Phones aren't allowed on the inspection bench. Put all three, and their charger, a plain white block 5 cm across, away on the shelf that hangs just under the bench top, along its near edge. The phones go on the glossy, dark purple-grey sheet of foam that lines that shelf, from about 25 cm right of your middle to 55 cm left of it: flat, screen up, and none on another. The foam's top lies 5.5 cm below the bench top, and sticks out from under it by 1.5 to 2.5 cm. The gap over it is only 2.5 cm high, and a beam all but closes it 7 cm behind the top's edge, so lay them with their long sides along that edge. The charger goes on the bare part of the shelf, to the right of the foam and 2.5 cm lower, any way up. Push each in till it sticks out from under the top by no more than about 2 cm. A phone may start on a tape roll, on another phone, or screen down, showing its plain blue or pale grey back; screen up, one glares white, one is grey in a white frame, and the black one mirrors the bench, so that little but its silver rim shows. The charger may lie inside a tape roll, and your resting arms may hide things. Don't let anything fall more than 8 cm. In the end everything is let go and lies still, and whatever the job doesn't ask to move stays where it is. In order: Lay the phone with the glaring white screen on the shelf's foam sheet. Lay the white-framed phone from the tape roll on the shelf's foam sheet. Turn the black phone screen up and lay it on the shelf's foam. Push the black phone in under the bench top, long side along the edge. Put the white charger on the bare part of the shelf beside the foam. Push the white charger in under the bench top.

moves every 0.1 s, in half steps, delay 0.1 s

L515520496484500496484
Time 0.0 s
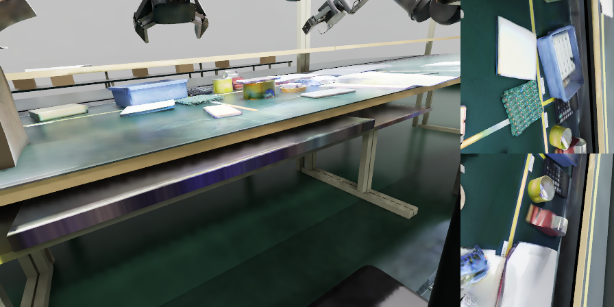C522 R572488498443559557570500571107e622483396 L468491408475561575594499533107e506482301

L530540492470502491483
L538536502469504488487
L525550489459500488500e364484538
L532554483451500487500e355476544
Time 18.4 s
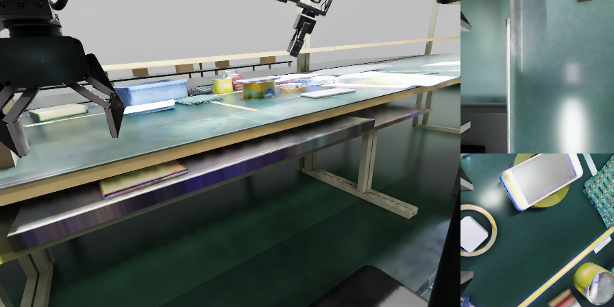C522 R553505483463591517509486599082e642444442 L449525324500600499587500549090e450395286

R462518478495470477500
R464518482497470476500
R462518480497472476500
R461518479497472476500
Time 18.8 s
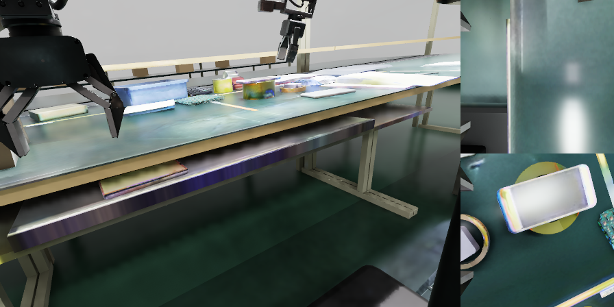C522 R546510478477597507487490599082e629439450 L449525324500600499587500549090e450395286

R461520479497472476500e419464530
R462518480498474479500e424466524
R473510490500482486500
R479510492501488491500
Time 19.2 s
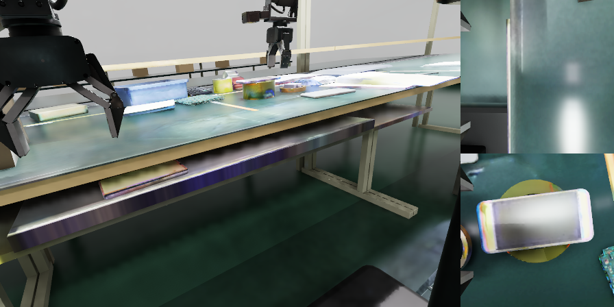C522 R539514473492600501468496595082e615434455 L449525324500600499587500549090e450395286

R480510490500492493500
R479508488499494494500
R481506492500494497500
R486504495
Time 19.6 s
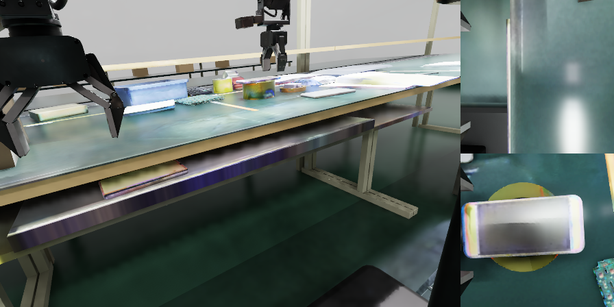C522 R535517471497600501462498593082e608433456 L449525324500600499587500549090e450395286

R489504495500496497500
R487504493
R486502495500496497500
R486502495
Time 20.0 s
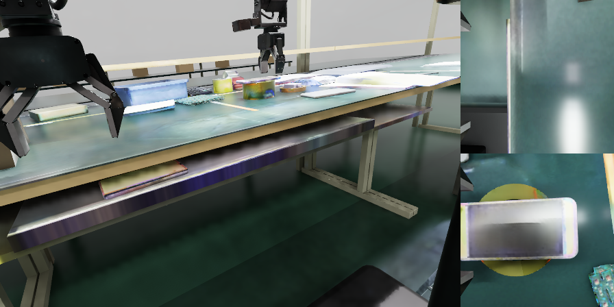C522 R534518470499600500460500592082e606433456 L449525324500600499587500549090e450395286

R491500496
R494500498
Re493492503
Re493492503
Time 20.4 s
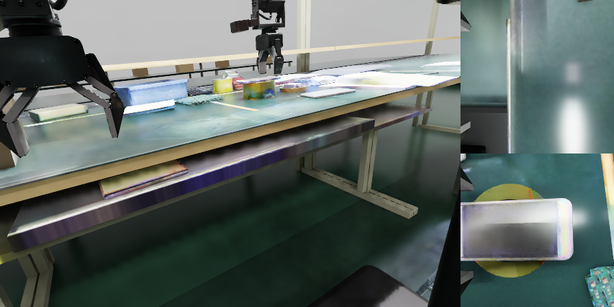C522 R533519470500600500460500592082e604433456 L449525324500600499587500549090e450395286

R496494502
R496496502
R497498498
R497498498
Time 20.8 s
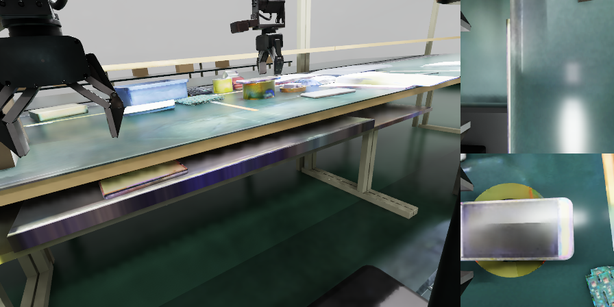C522 R533519470500600500460500592082e604433456 L449525324500600499587500549090e450395286

hold
hold
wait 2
R508508503501498498500
R515516506501496498500
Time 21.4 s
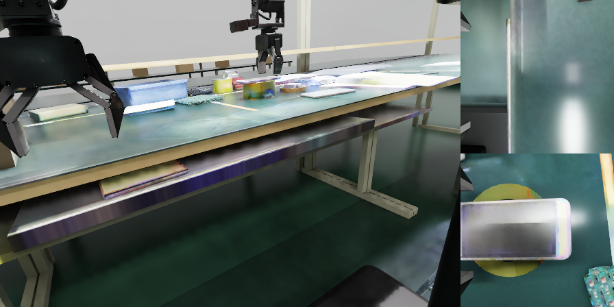C522 R533519470500600500459500591082e604433456 L449525324500600499587500549090e450395286

R513518507
R508518506
R506514502498500499460
R503508500498500499460
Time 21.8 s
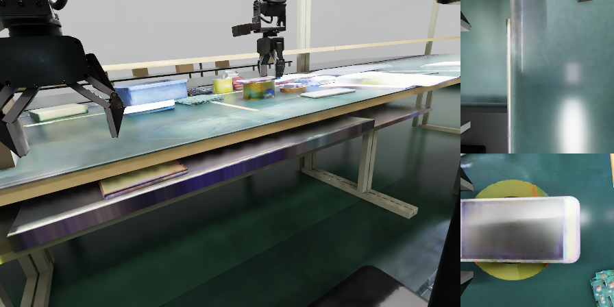C522 R534521471500600501458499591077e604433456 L449525324500600499587500549090e450395286

R503504500500500500460
R502502501500500500466
R503502500500500500465
R503502500500500500465
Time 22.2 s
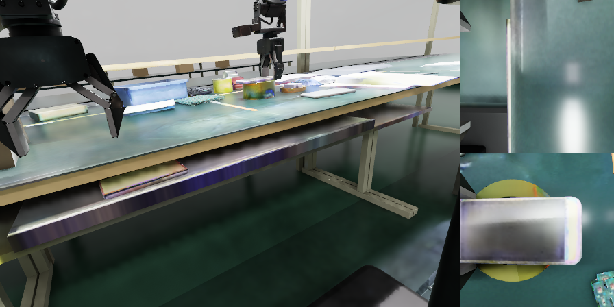C522 R534522471500600500458500591067e605433456 L449525324500600499587500549090e450395286

R503480500
R503458500
R497464505
R495484506
R499496502
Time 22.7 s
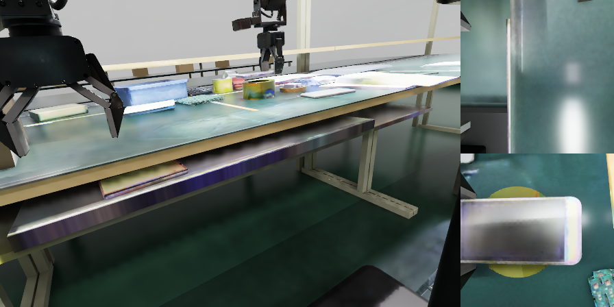C522 R535517470500600500458500591067e606431456 L449525324500600499587500549090e450395286

R499496502
R499496502
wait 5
R514502473
R528504447
R533508433
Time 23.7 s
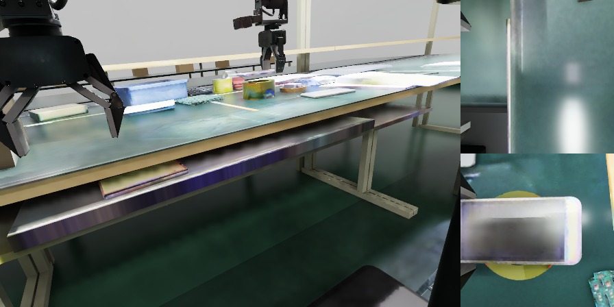C522 R536516468500600501458499591067e607431456 L449525324500600499587500549090e450395286

R533508433497496500490
R533508433
R533508433
R532508432500496500490
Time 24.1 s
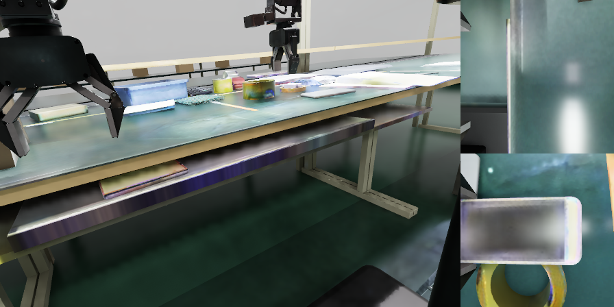C522 R544517453500600501457499590067e614436455 L449525324500600499587500549090e450395286

R533508430
R535510431
R533510433497498500490e503482507
R531502443
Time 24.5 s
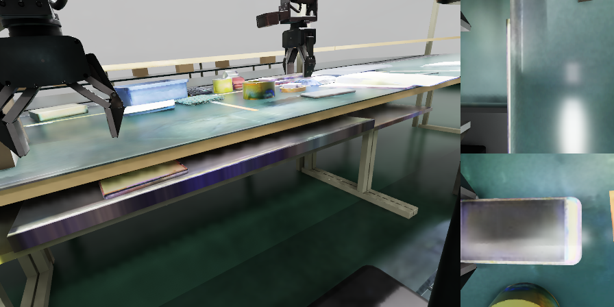C522 R552519439500600500456500590067e617438453 L449525324500600499587500549090e450395286

R530500445502496501490
R532504439
R534506436
R534508438
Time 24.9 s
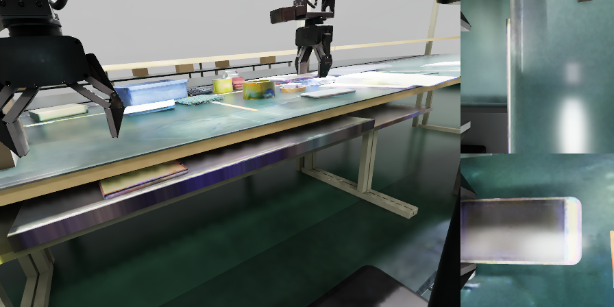C522 R558519427499600501454499589067e618438454 L449525324500600499587500549090e450395286

R535510437498496499490e502512494
R538510434e500508497
R537508435
R534508438
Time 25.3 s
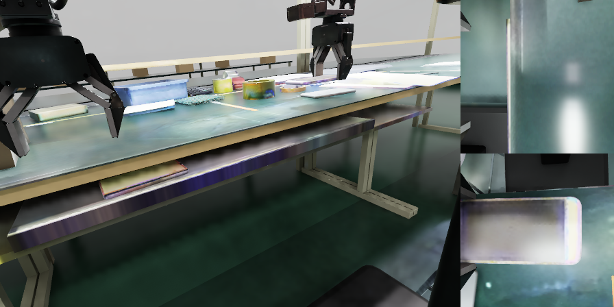C522 R564520415499600501453499588067e618440453 L449525324500600499587500549090e450395286

R536510432498498499490
R536512432e485496504
R533518437497496498490e482496504
R529520452
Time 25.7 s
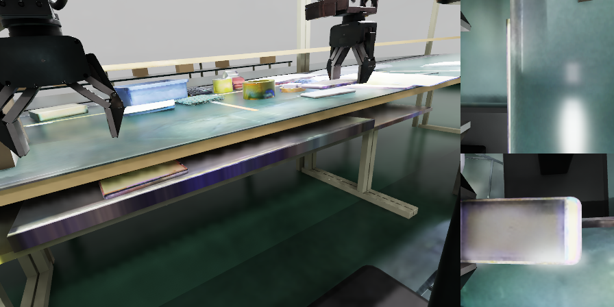C522 R571523402500600500452500588067e618441452 L449525324500600499587500549090e450395286

R523520458
R518516464
R514518473
R510520480e487502501
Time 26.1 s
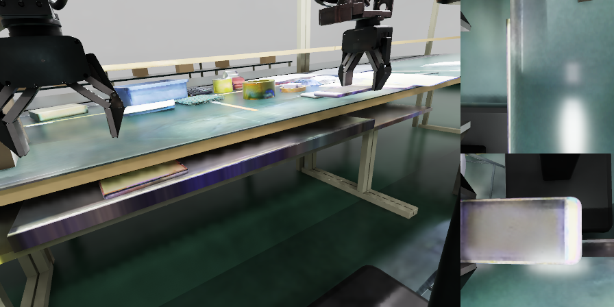C522 R574526396500600500451500587067e616443451 L449525324500600499587500549090e450395286

R508518481e483498503
R507514490
R505512489
R505512489
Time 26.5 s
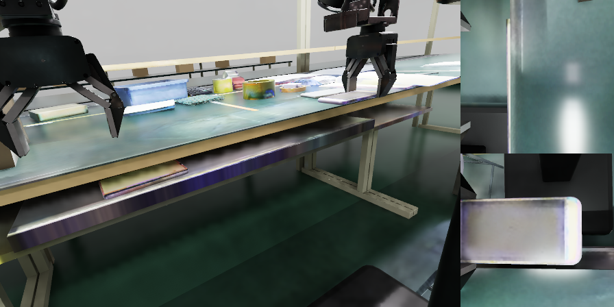C522 R576529394500600500451500587067e615444451 L449525324500600499587500549090e450395286

R505512489
R505512489
R504510488
R501506491e490500500
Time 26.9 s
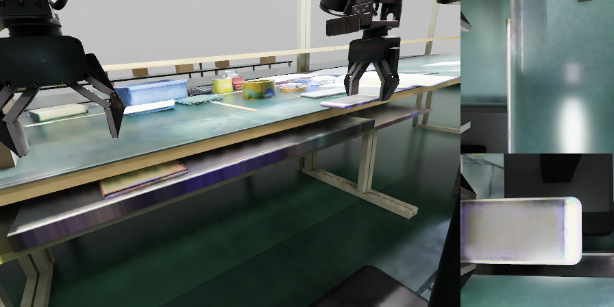C522 R576531393500600500451500587067e615445450 L449525324500600499587500549090e450395286

R502504494e490498503
hold
hold
hold
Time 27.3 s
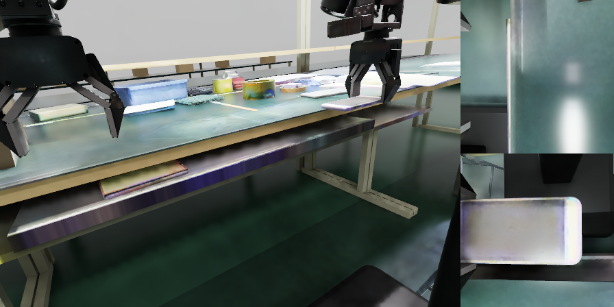C522 R577531392500600500451500587067e614445450 L449525324500600499587500549090e450395286

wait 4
R498528499
R498556499
R502566497
R503566495
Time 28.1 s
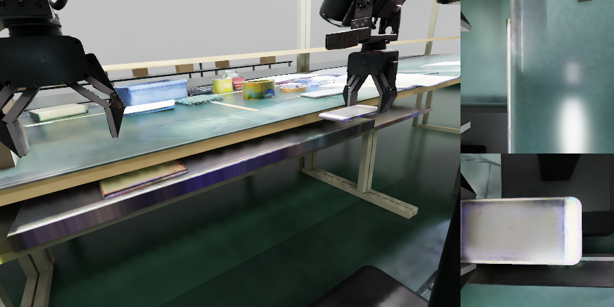C522 R576540392499600500451500587067e614449449 L449525324500600499587500549090e450395286

R503544495501514498490
R506522495501528498490
R504510498498536499490
R503506502498538499490
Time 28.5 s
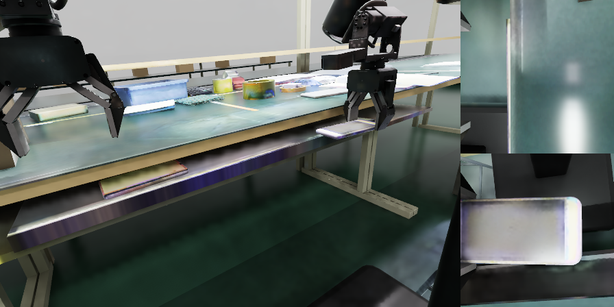C522 R576546391500600500462500593067e616452446 L449525324500600499587500549090e450395286

R503504502500540500490e548514481
R504506501500540500490e548514478
R503506502498540499490
R500506507501540498490
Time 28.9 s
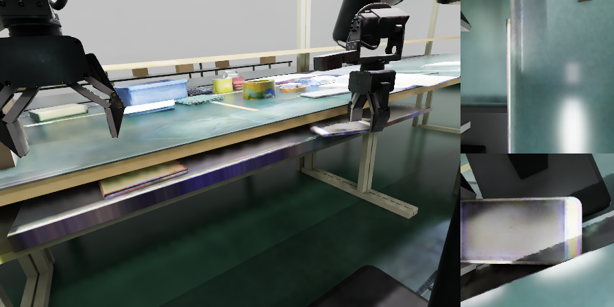C522 R576547391499600500490500599067e625454443 L449525324500600499587500549090e450395286

R499506512501540498490
R500506510498538499490
R499504512501538498490
R500504510501540498490
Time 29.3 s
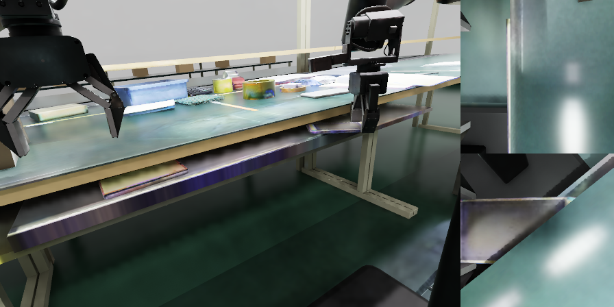C522 R574548393500600500522500598067e631455440 L449525324500600499587500549090e450395286

R504508505500524500490
R505512503501506498490
R501510498500500497516
R499508494500500500516e503510490
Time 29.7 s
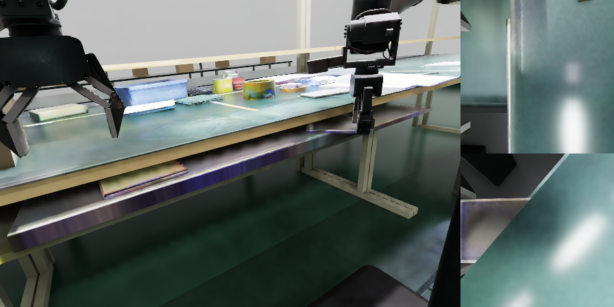C522 R574549394500600500532500595068e634456438 L449525324500600499587500549090e450395286

R507506500500516500514e524506483
R518506506498534499505
R529506511500542497500
R536502508500540497500
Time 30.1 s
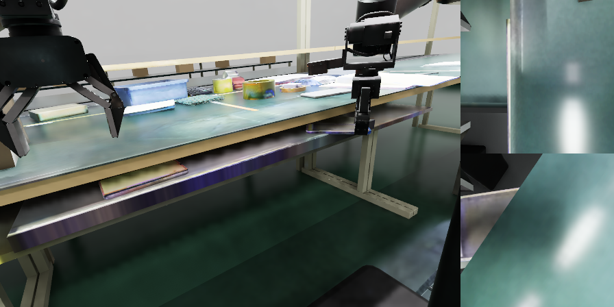C522 R575550395499600500546500589082e638456436 L449525324500600499587500549090e450395286

R541502512498540499500
R542502520500540500500
R540502526501540498500
R536500528500540497500
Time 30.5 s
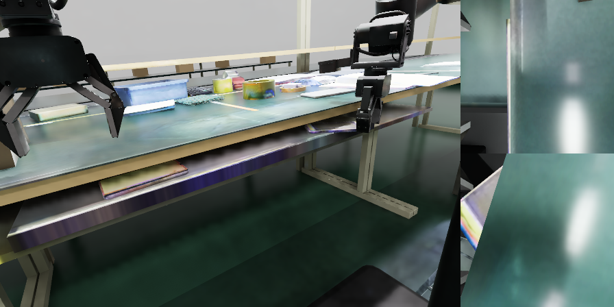C522 R582550398499600500570501572082e648452432 L449525324500600499587500549090e450395286

R528500530500540497500
R523500529501536498500
R516502519501522498500
R511502515501508498500
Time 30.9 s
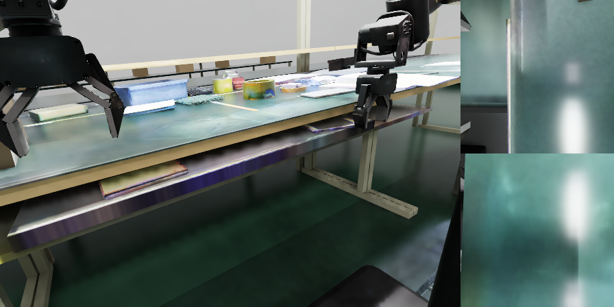C522 R586550404500600500586500551082e654448430 L449525324500600499587500549090e450395286

R507500517
R508502520
R505502521
R504500518
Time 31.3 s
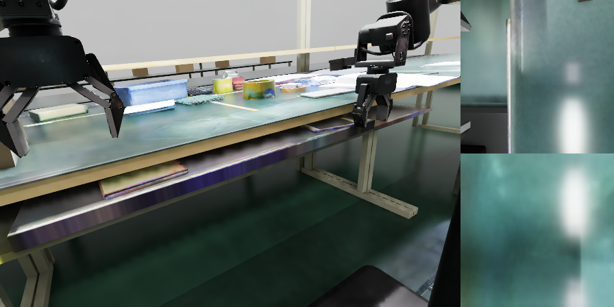C522 R587550406500600500587500550082e655447430 L449525324500600499587500549090e450395286

R505500521
R503502520
R504502518
R503500512
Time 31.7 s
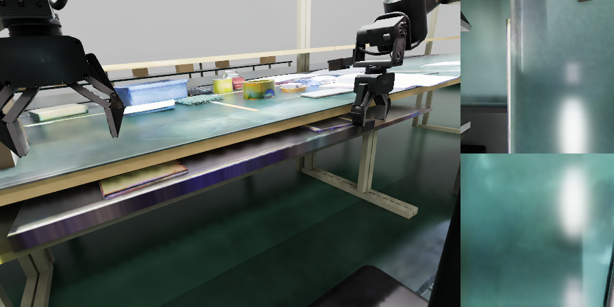C522 R587550408500600500587500550082e655446431 L449525324500600499587500549090e450395286

R504500508
R504500505
R504500505
R504500505
R504500505
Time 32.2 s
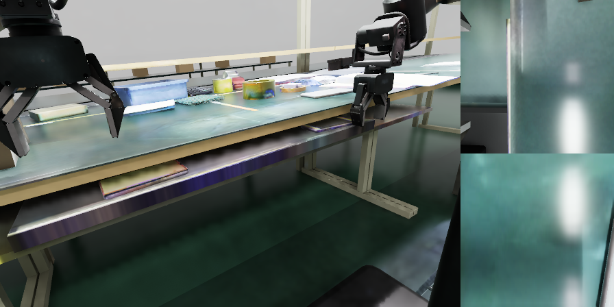C522 R587550409500600500587500550082e655446431 L449525324500600499587500549090e450395286

R502500504
hold
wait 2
R510478483
R521454464
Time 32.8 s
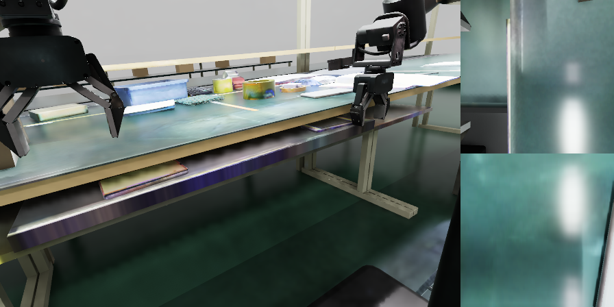C522 R588549409500600501587499549082e656445431 L449525324500600499587500549090e450395286

R516422464
R506400482
R492392504499492502510
R486396512499486502510
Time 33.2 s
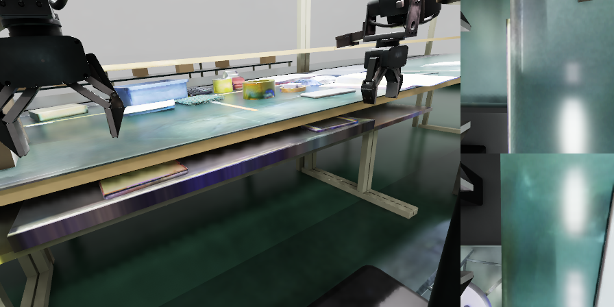C522 R591533405501600500586499550084e661437430 L449525324500600499587500549090e450395286

R480426525500476503508
R476456534502466504500
R475478539503464502500
R474488540502464501500
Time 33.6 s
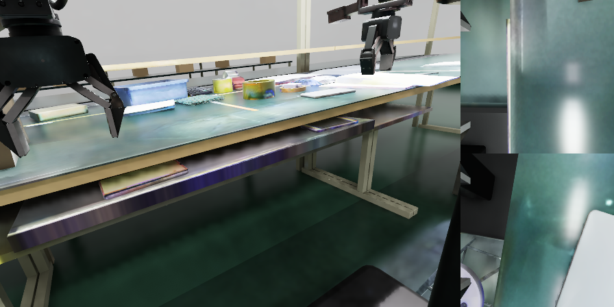C522 R588520409501600500575500566093e662431433 L449525324500600499587500549090e450395286

R474490536500462503500
R473492537500462503500
R474494536502464501500
R473494537502464501500e468518521
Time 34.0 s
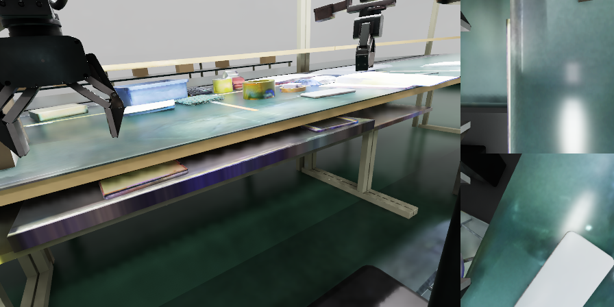C522 R584518416501600500554500584093e656432438 L449525324500600499587500549090e450395286

R474492533499464502500e466518520
R474494533499464502500
R476494534502464501500
R473492535502464501500
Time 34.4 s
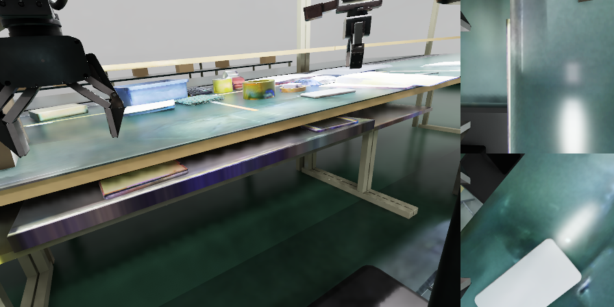C522 R580517423501600500529500596093e649435442 L449525324500600499587500549090e450395286

R474492533499464502500
R476494534500464503500
R476494534502462501500
R474494533500462500500
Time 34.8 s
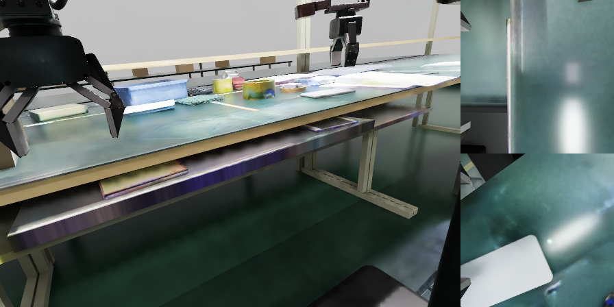C522 R576516430500600500502500600093e641435447 L449525324500600499587500549090e450395286

R470494535500464500500e463490520
R472496532499468502500e472476522
R482494522502476501500
R488498513500486500500
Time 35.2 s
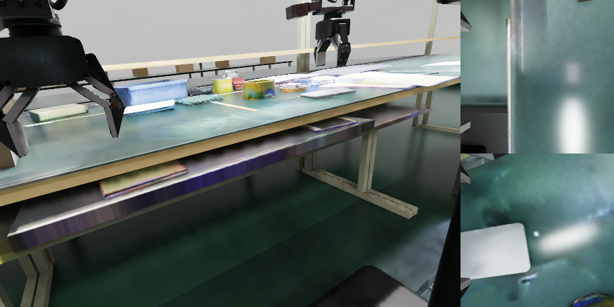C522 R571516438500600500479500598093e635434450 L449525324500600499587500549090e450395286

R489506512500488500500
R489506512500490500500e487466515
R492504504498492499500e484462516
R495502511501494498500
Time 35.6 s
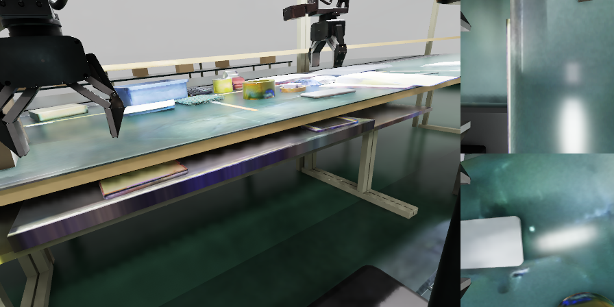C522 R569516440500600500472500596093e633430452 L449525324500600499587500549090e450395286

R493504510500494500500
R494504505500494500500
R494504505500494500500e487472511
R493504503e485468511
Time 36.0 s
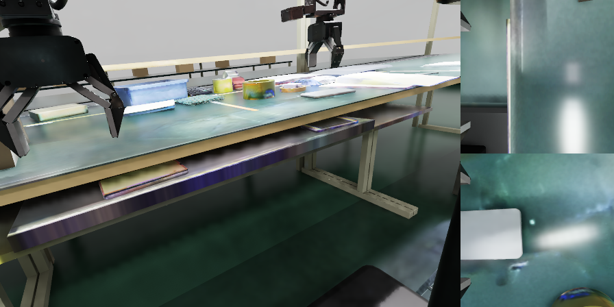C522 R567517443500600501468499595093e631426454 L449525324500600499587500549090e450395286

R499502504
hold
hold
hold
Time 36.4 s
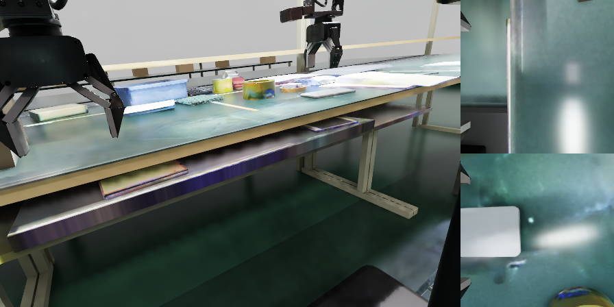C522 R567517444500600501467499595093e629423455 L449525324500600499587500549090e450395286

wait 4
R485522497500498500500
R475540494
R475544490
R481536492498498499500
R490530493e475502504
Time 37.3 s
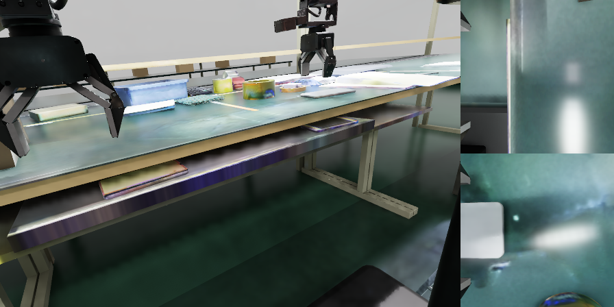C522 R562524443500600501466499594093e624426456 L449525324500600499587500549090e450395286

R499526494e482496504
R500520503
R499516502
R500514500
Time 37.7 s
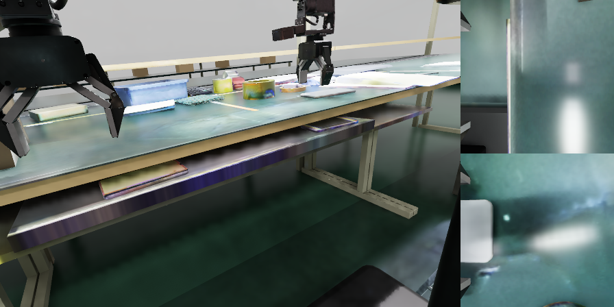C522 R561528442500600500466500594093e621427456 L449525324500600499587500549090e450395286

R501514498
R500514497
R500514497
R502512497
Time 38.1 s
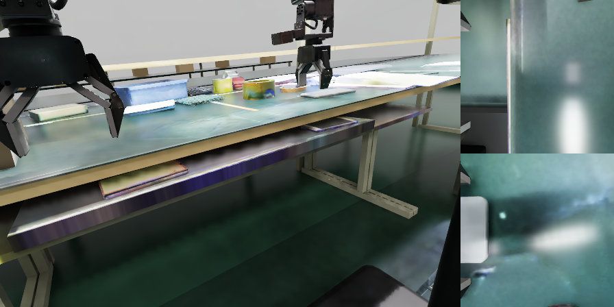C522 R560531442500600501466499594093e620428456 L449525324500600499587500549090e450395286

R502508497e493494503
R501504498e493492503
hold
hold
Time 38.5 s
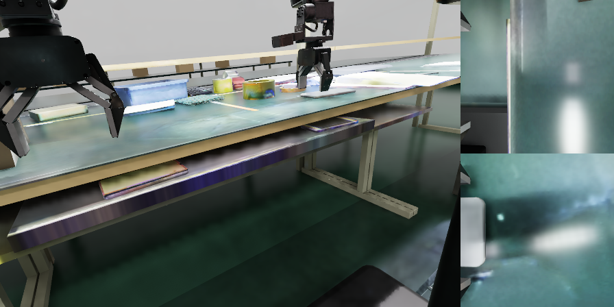C522 R561532442500600500466500594093e619428457 L449525324500600499587500549090e450395286

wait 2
R500508500
R500518500
R502520497
R505518496
